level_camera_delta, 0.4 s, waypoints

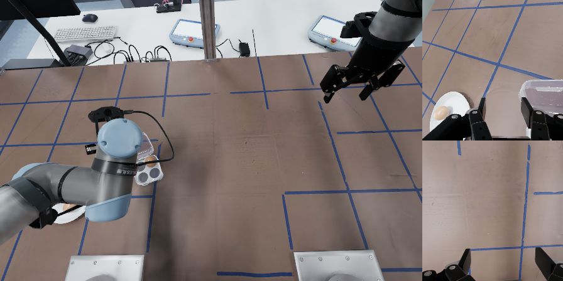R 333 404 296, 6 99 -14, 100 -6 1, 87. L -360 529 231, -57 77 29, 80 44 42, 51. Camera 694, -5 91 42, 100 5 0

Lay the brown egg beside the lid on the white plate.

R500500500500500500501 L590475480562485480501
